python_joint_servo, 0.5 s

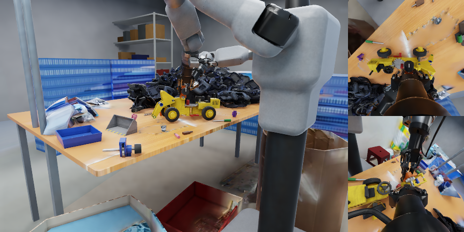R joints 24 45 -63 72 37 28 -65, 537 -58 128, -9 77 -63, 75 47 46, 0. L joints 118 68 -85 -105 32 -27 33, 516 -29 133, 40 -24 -89, 56 83 2, 32. Camera -249 853 295, 67 -71 -23, -73 -68 0
right.servo_j([0.425, 0.788, -1.104, 1.256, 0.653, 0.490, -1.142])
right.gripper.move(0.000)
left.servo_j([2.055, 1.181, -1.483, -1.836, 0.553, -0.478, 0.580])
left.gripper.move(0.032)

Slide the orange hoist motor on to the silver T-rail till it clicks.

right.servo_j([0.424, 0.793, -1.105, 1.256, 0.655, 0.494, -1.147])
left.servo_j([2.052, 1.169, -1.483, -1.844, 0.566, -0.453, 0.583])
left.gripper.move(0.000)
